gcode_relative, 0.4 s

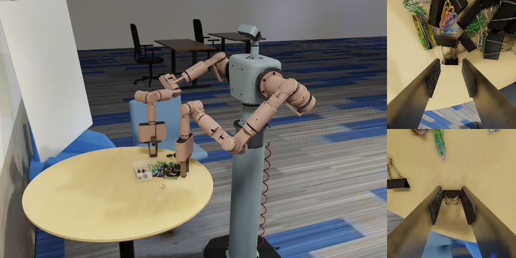R 515 -169 22, 0 -2 -100, 100 -9 0, 31. L 425 115 30, 1 -1 -100, -64 -77 0, 36. Camera 956 1671 856, -33 -88 -34, -94 35 0

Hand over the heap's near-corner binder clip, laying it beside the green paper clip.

T1 G91 G1 X-0.1 Y0.7 Z0.1 A0.0 B0.0 C0.0 S27.6
T2 G91 G1 X-0.7 Y0.7 Z-1.3 A0.3 B-0.2 C-0.1 S35.2
